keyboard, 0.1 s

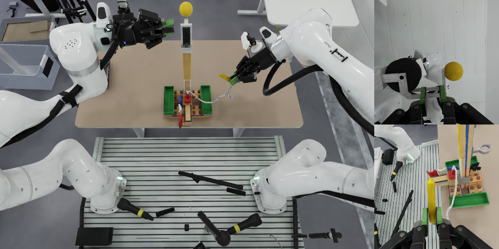R 173 705 507, -71 67 -20, -2 27 96, 12. L -56 497 557, 98 0 19, 0 -100 0, 20. Camera 1043, -1 91 41, 100 1 0

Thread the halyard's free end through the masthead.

R> a5 r7 s4 k3 e2 j1 x11 L> x1
